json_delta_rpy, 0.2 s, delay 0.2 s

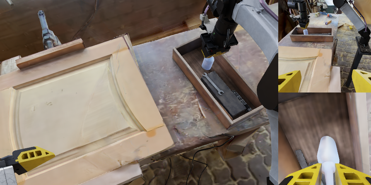R 478 -482 88, 9 1 -100, -10 -99 -2, 15. L 217 38 289, 16 -96 -24, -99 -16 0, 63. Camera 102 -116 703, 46 -11 -88, -33 -94 -6

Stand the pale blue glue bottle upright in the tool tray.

{"right": {"grip": 0.00}, "left": {"grip": 0.68}}
